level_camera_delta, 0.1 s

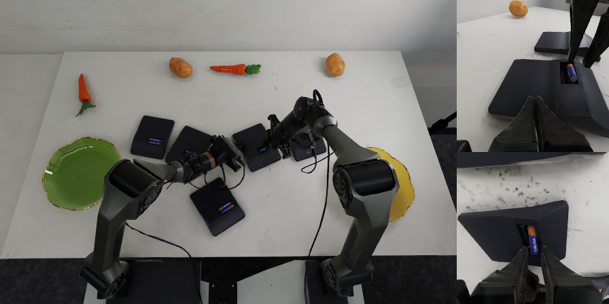R 134 800 377, -36 93 -3, 28 7 -96, 16. L 45 830 391, 75 37 55, 59 -1 -81, 0. Camera 857, 0 91 41, 100 0 0

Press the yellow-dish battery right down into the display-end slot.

R497489502501500502499 L495516496497500505500
